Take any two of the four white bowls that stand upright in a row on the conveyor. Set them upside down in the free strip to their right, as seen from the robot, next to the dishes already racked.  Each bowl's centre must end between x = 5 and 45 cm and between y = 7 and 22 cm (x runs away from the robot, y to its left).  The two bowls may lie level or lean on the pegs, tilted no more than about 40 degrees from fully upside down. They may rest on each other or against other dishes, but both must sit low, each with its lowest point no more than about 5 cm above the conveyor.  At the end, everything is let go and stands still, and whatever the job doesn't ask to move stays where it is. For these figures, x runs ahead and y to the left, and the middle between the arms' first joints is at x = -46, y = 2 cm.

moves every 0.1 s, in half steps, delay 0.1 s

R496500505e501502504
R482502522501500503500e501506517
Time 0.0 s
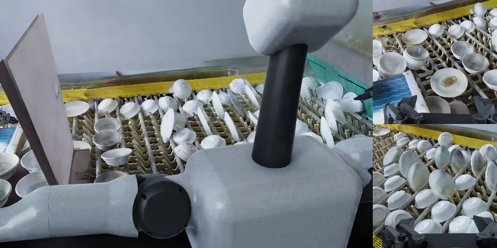C528 R646625538441557557570500572090e677602407 L367624491518560578597501477090e403603365

R464506545504500508500e503512535
R441510565505498510500e503520554
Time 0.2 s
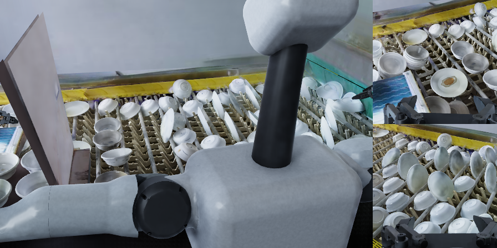C528 R643625542440555558570501571090e678603409 L367624491518560578597501477090e403603365

R418514582504496512500e501526574
R394516596503496516500e497530590
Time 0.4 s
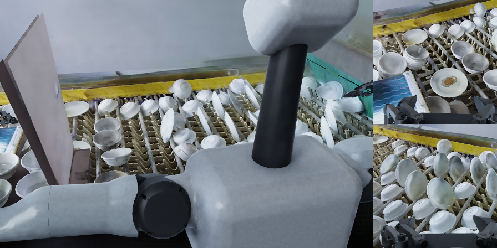C528 R636626550438551559570502571090e678606416 L367624491518560578597501477090e403603365

R375524604501496517500e489534602
R353532605498496518500e482540612
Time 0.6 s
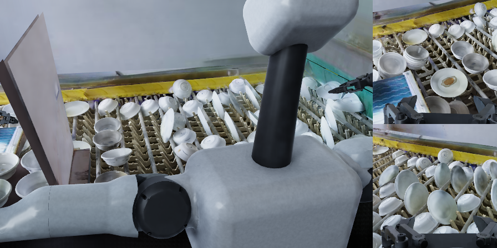C528 R625628561435547560570505571090e677609426 L367624491518560578597501477090e403603365

R331534604497498520500e470544621
R310534597496496520500e458544625
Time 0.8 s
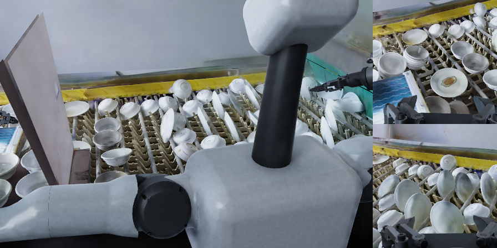C528 R610632572433543560570511570090e674613437 L367624491518560578597501477090e403603365

R291534584492494518500e444546631
R274548570487496519500e431548631
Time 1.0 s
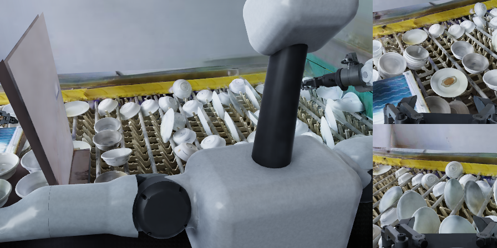C528 R591634582430540560569517570090e669617449 L367624491518560578597501477090e403603365

R260558549484494516500e418546627
R251562525481492513500e405544622
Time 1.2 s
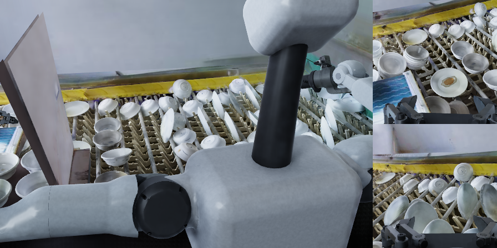C528 R569640588428539557568525569090e662622462 L367624491518560578597501477090e403603365

R246562502478492508500e393542614
R244560476477490505500e381538604
